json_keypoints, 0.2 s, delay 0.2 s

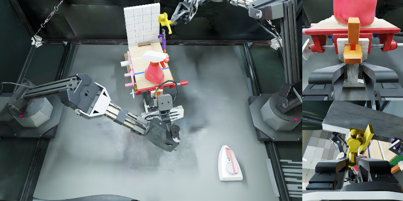R 299 -61 238, -67 73 -12, 23 6 -97, 12. L 54 -4 66, 95 22 -24, 22 -97 0, 19. Camera -428 0 810, 54 2 -84, 2 -100 -1
{"right": {"points": [379.9, -148.3, 251.7, 295.3, -61.7, 253.3, 302.8, -59.7, 222.1]}, "left": {"points": [-59.4, -30.2, 94.5, 58.5, -23.1, 65.6, 49.8, 14.7, 65.5]}}

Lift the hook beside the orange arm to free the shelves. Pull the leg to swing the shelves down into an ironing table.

{"right": {"points": [379.8, -148.4, 251.6, 296.7, -61.3, 247.7, 301.3, -60.1, 228.2]}, "left": {"points": [-59.3, -30.8, 89.9, 56.4, -14.1, 60.8, 51.8, 5.4, 60.9]}}
